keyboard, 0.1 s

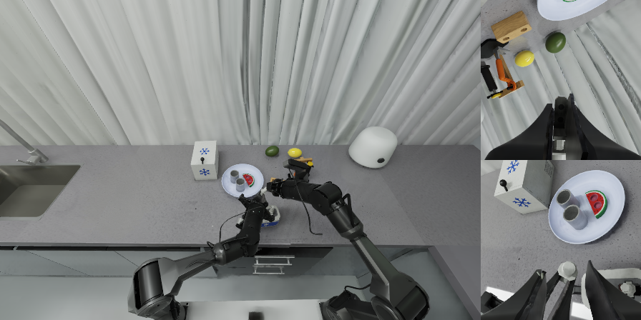R 105 551 386, -48 65 59, 86 49 15, 29. L 61 624 397, 24 33 91, -80 -46 38, 9. Camera 822, -2 73 68, 100 2 0

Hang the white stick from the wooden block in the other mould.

R> a2 f2 w2 L> x9
